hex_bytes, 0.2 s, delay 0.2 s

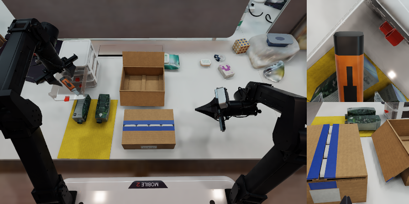R 177 571 300, -98 19 6, 6 0 100, 0. L -355 556 422, -4 100 2, 67 1 75, 38. Camera 704, 0 86 50, 100 -1 0

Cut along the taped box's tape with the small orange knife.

800800800800800800FFF80480285E8067C4800FFF
